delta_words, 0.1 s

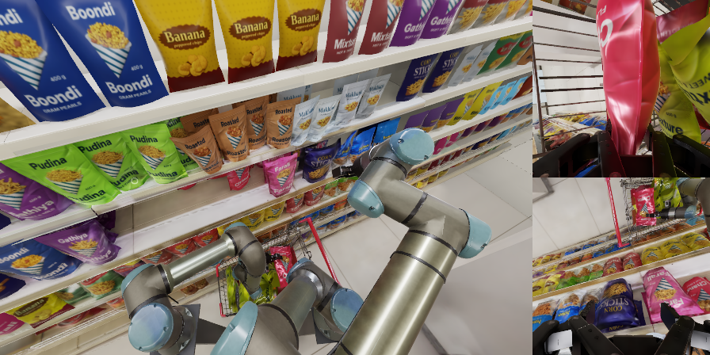R 279 547 454, -3 87 48, -100 0 -7, 87. L 59 1438 448, 71 67 20, -67 74 -9, 43. Camera 972, -1 77 63, 100 2 0

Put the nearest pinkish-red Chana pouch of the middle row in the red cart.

L left 2 down 5 near 1 tipaway 0 close 38
